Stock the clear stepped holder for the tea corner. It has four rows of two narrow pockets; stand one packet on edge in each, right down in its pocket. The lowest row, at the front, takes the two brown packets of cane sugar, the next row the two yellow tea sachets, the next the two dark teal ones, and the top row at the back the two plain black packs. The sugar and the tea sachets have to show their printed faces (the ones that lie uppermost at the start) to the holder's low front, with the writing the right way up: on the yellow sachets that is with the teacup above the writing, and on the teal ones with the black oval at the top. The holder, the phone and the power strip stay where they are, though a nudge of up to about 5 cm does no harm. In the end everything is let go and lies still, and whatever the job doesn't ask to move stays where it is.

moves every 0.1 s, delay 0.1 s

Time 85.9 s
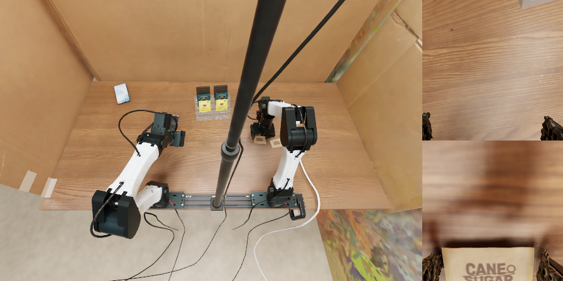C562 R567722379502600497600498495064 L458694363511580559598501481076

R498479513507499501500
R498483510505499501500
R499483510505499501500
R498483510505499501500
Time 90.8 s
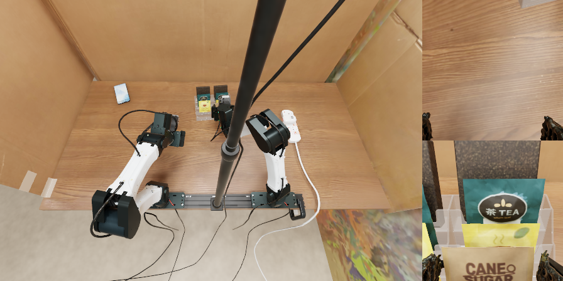C562 R515703417490531595599502510064 L458694363511580559598501481076

R508522496498503497500
R508521496498503498500
R508521495497503497500
R508522495497503497500
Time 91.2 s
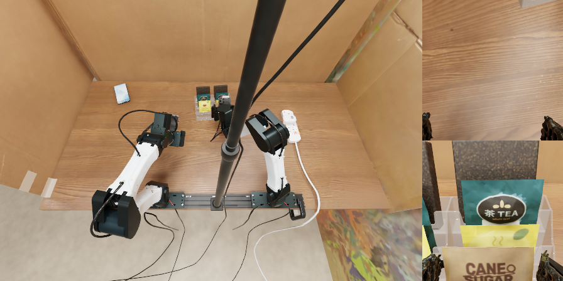C562 R515703417490530595599503510064 L458694363511580559598501481076

R508521495497503497500
R508522495496503497500
R507519495496502497500
R505511496
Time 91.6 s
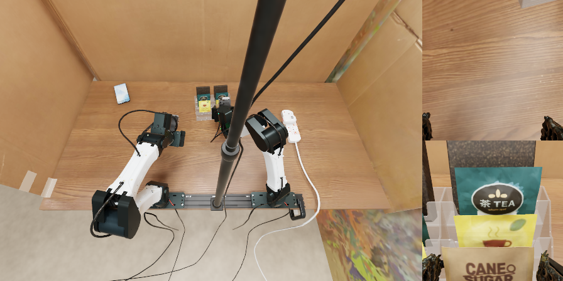C562 R516707417492531595600501508064 L458694363511580559598501481076

R503505498
R501503499
hold
hold
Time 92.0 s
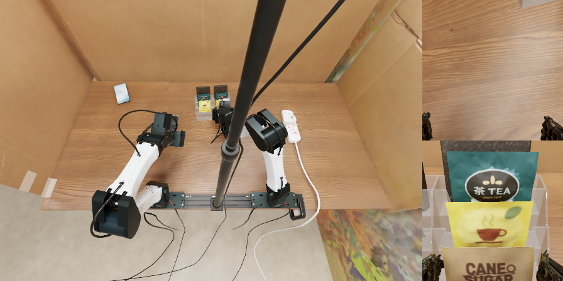C562 R517708416493533594600500507064 L458694363511580559598501481076

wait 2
R500506498
R501511497
R501516497
R500517498
R499515498
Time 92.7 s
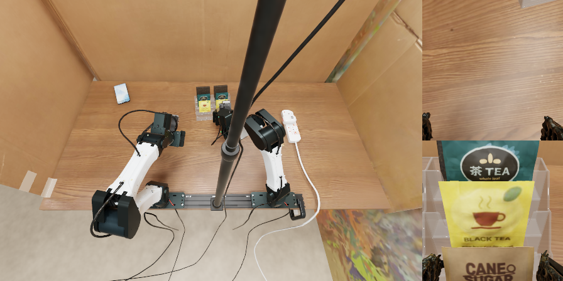C562 R517713415493534594600499507064 L458694363511580559598501481076

R499514498
R498509498
R498506498
R498505498500500502500
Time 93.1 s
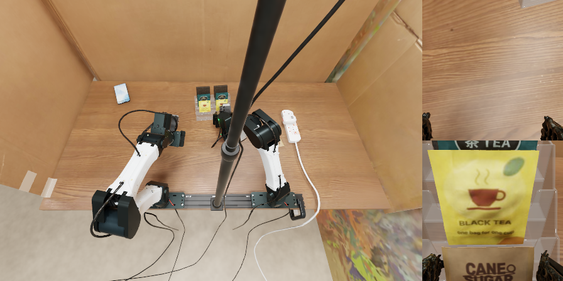C562 R517717415494533594600499507064 L458694363511580559598501481076

R498505498
R497499498500499502507
R497493499500499502507
R497493499500499502505
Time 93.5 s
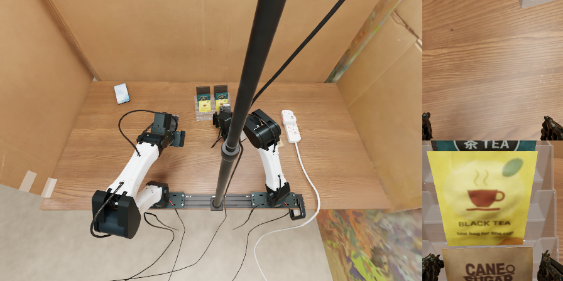C562 R518717415494533594600500506067 L458694363511580559598501481076

R496492500
R496487490
R496481481
R510476471498500501460
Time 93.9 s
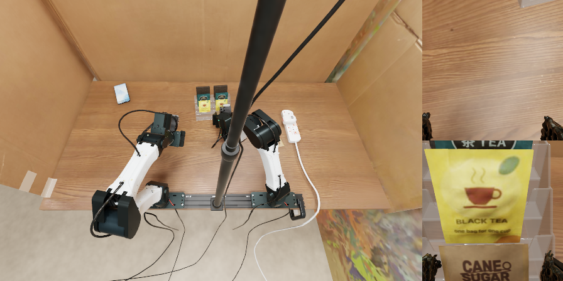C562 R518717412494534594600499507070 L458694363511580559598501481076

R524470468498502502460
R544463466496505503478
R555460464494505504500
R566462464492506504500
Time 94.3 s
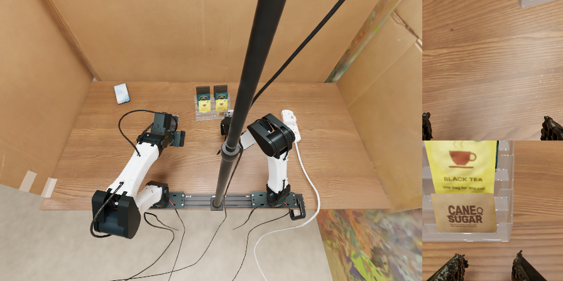C562 R531713397499546589600494504029 L458694363511580559598501481076

R567464464493505504500
R565468464493504504500
R564471464493504503500
R564473464493503502500
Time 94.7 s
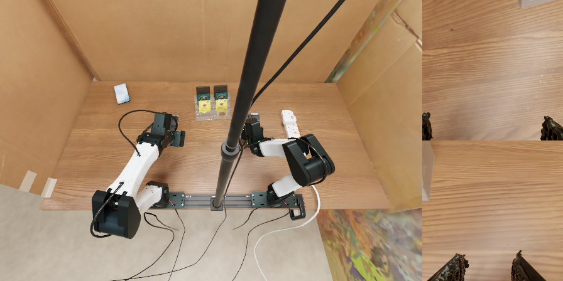C562 R557706382509560580600494493029 L458694363511580559598501481076

R563474463494503502500
R562471466496503501500
R562468469497502501500
R556483471496502502500
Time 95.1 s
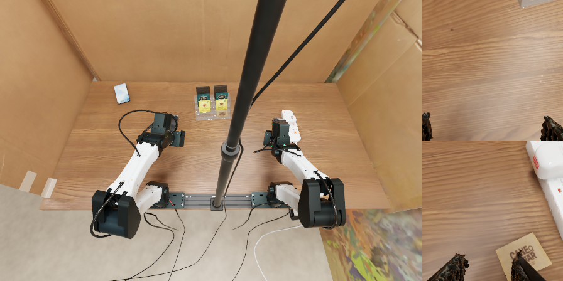C562 R580701368518569570598494480029 L458694363511580559598501481076

R551494475497501504500
R528508487499497504500
R509518497500493503500
R495523502501491502500
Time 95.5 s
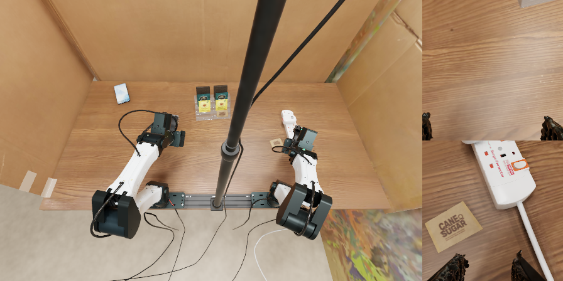C562 R598704358522575562596496471029 L458694363511580559598501481076

R494523500501494502500
R495510502502495501500
R496501503502496501500
R498495504503497500500
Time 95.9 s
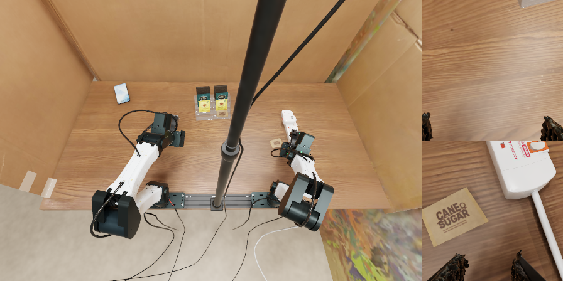C562 R597711357519577561597497474029 L458694363511580559598501481076

R498494504504498500500
R499494504504498500500
R499494504503498500500
R499494503503498500500
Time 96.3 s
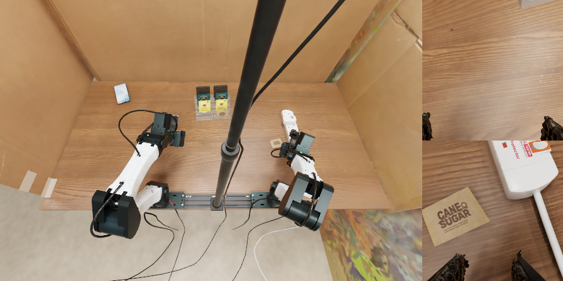C562 R597711357519576562597497475029 L458694363511580559598501481076

R499495503503498500500
R500496502
R499498501
hold
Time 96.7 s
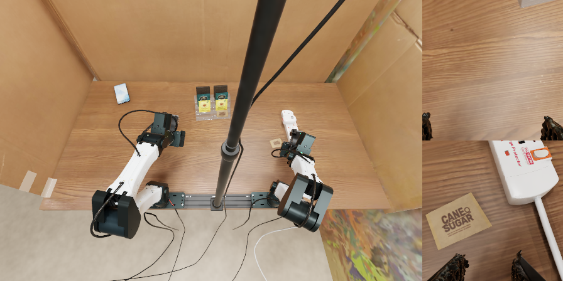C562 R596710357517575564597498476029 L458694363511580559598501481076

hold
hold
hold
R498493509492496498540
R496485517485491496540
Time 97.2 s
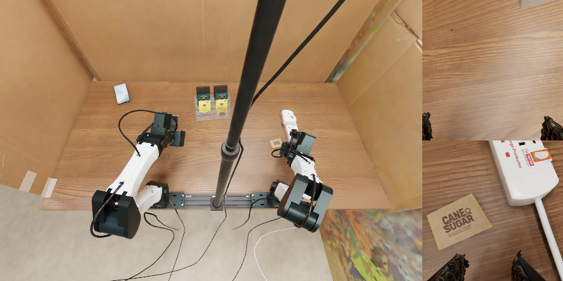C562 R596710357517576563597498477039 L458694363511580559598501481076

R494475532473483494529
R494468541466476492509
R494475542462473494505
R495483539463472496500
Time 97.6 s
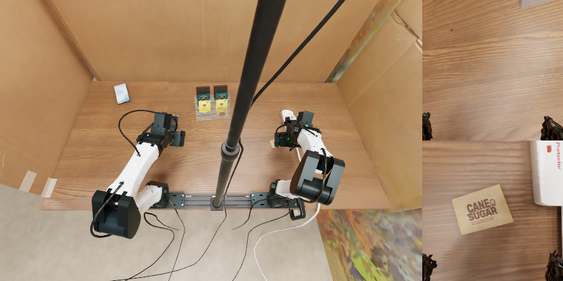C562 R591705364503595532600497498076 L458694363511580559598501481076

R499503528475480498500
R502518519488487498500
R503522507495493498500
R502519504497496498500
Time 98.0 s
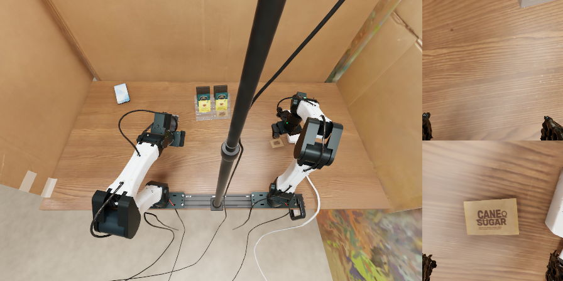C562 R590706372498600505598501518077 L458694363511580559598501481076

R502514502498497498500
R501511498497498498500
R500509497496498498500
R500507498497499498500
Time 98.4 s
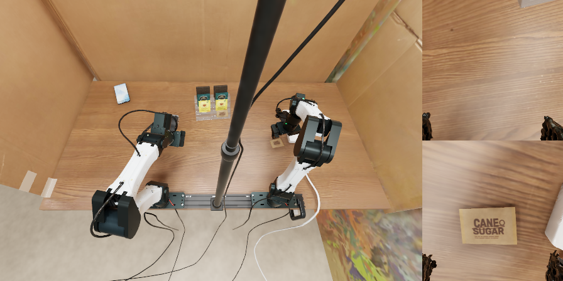C562 R590709373498600506598501520077 L458694363511580559598501481076

R500507498497499498500
R500507498497499498500
R500506498497499499500
R501504499
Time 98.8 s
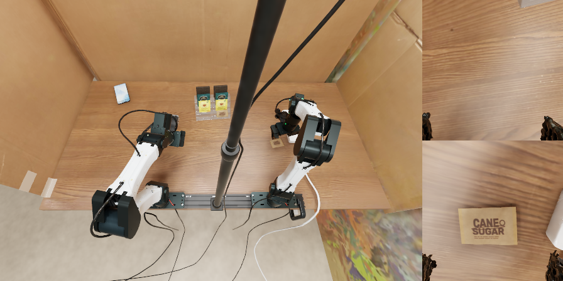C562 R590710373499600504598500521077 L458694363511580559598501481076

hold
hold
hold
hold
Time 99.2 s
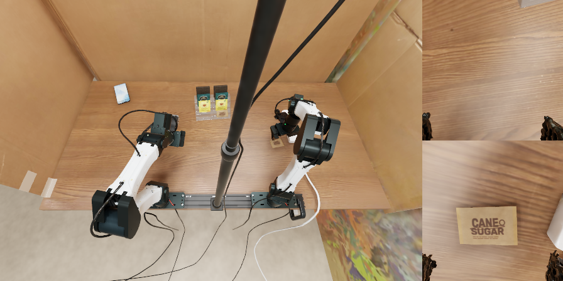C562 R591711373499600503598500521077 L458694363511580559598501481076

R500508501
R499518502501500500500
R499527501
R498531496
R498525496
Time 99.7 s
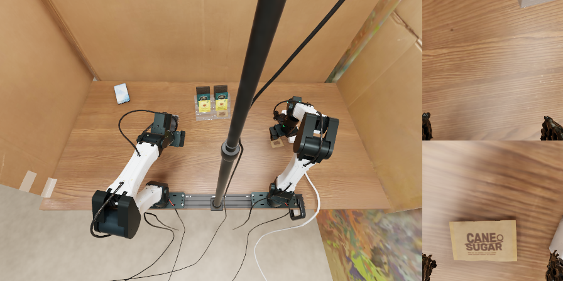C562 R591716374500600505598499521077 L458694363511580559598501481076

R498519496
R499514498
R499512498
R499510497
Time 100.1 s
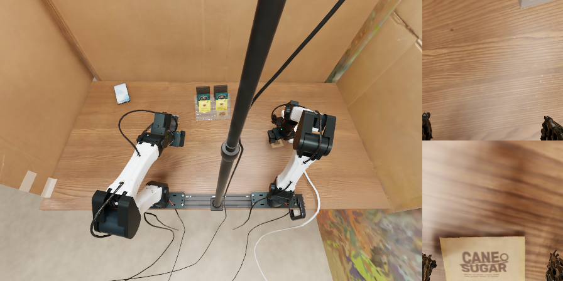C562 R591723374500600504598499522077 L458694363511580559598501481076

R499508497
R499506498
R499505499
R499504498500500500484
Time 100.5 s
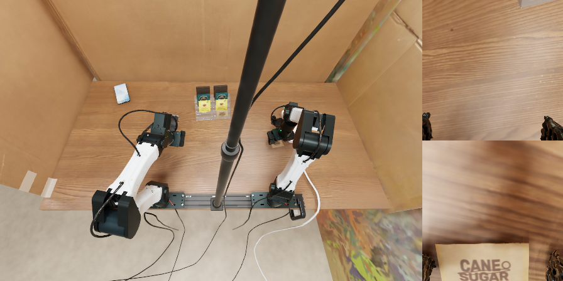C562 R590724374500600504598499522077 L458694363511580559598501481076

R499504498500500500484
R499504497499500500491
R499505497
R499495497
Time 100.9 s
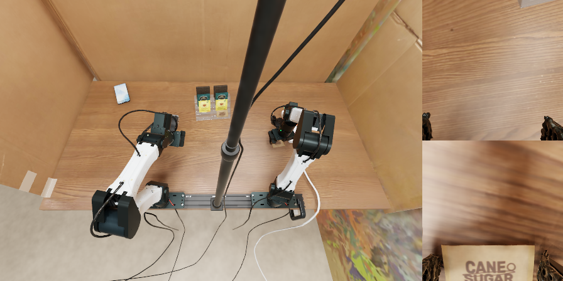C562 R591724374500600505598499522064 L458694363511580559598501481076

R499486496
R499477498499500501507
R500469502
R502470511506500499500
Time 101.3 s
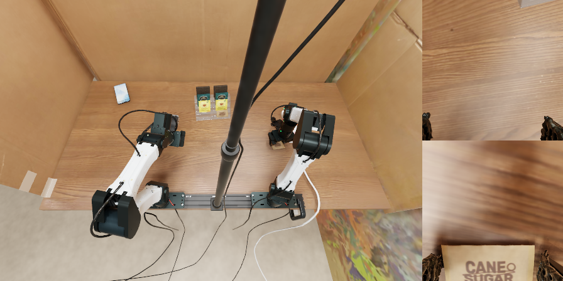C562 R590724370499600498598502522064 L458694363511580559598501481076

R503474515508500499500
R502481513507500499500
R502484510505500499500
R502484510505500499500
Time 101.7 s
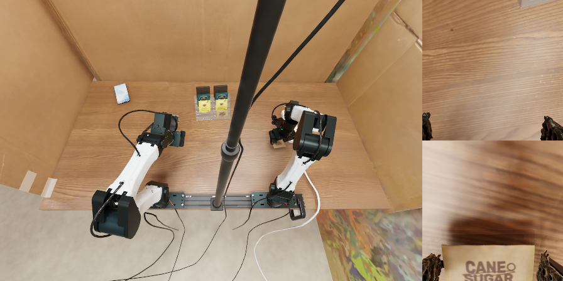C562 R590720371499600499598501522064 L458694363511580559598501481076

R502484511506500499500
R502486510505500499500
R501491506503500500500
R500497502
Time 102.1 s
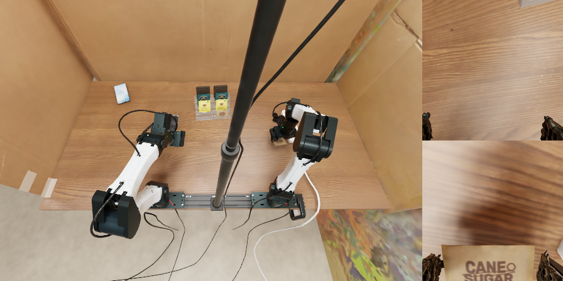C562 R590717373500600503598499522064 L458694363511580559598501481076

hold
hold
R497500500501501500500 L487497497499494500500
R494500502502501500500 L473494494499488500500
R487501501503501501500 L446489487500477500500
